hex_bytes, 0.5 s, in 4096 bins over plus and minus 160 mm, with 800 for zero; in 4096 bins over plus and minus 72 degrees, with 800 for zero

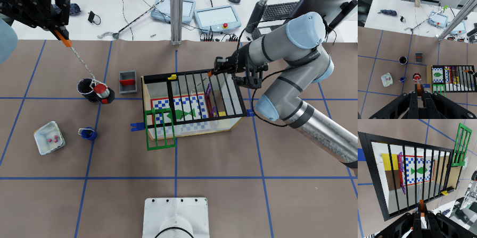R 148 534 397, -49 84 25, -87 -47 -12, 12. L -269 294 324, -2 99 13, 99 1 14, 12. Camera 796, 1 94 35, 100 -1 0

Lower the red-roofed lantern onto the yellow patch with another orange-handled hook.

86D7CA8D77377F684AFFF831D337E5800800800FFF
